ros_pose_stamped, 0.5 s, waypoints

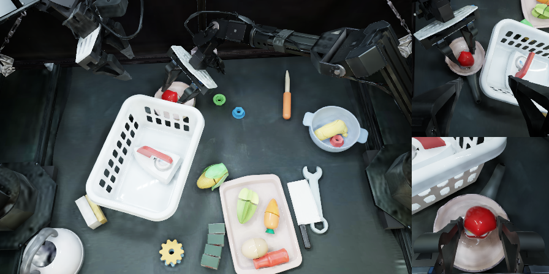R 267 92 49, -32 58 -75, 79 60 13, 46. L 243 167 211, -14 -60 -79, -99 3 15, 61. Camera -226 4 791, 44 0 -90, -4 -100 -2
right_pose: {position: {x: 0.2665, y: 0.0921, z: 0.0485}, orientation: {x: -0.398, y: -0.846, z: -0.211, w: 0.286}}
right_gripper: {position: 0.0459}
left_pose: {position: {x: 0.2434, y: 0.1669, z: 0.2107}, orientation: {x: 0.676, y: -0.660, z: 0.170, w: 0.278}}
left_gripper: {position: 0.0606}

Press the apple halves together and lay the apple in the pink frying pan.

right_pose: {position: {x: 0.2622, y: 0.0945, z: 0.0401}, orientation: {x: -0.399, y: -0.845, z: -0.210, w: 0.289}}
right_gripper: {position: 0.0347}
left_pose: {position: {x: 0.2433, y: 0.1669, z: 0.2107}, orientation: {x: 0.676, y: -0.660, z: 0.171, w: 0.279}}
left_gripper: {position: 0.0614}
